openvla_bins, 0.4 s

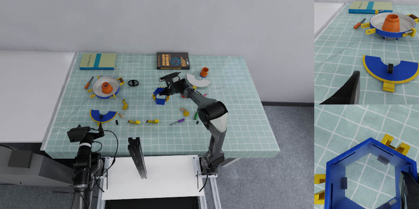R 63 -81 1060, -22 6 97, 91 -34 22, 4. L -357 116 886, -16 -60 78, 99 -9 13, 100. Camera 968, 2 -52 -85

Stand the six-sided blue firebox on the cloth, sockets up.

100 137 125 127 119 115 0 128 128 128 128 128 128 255
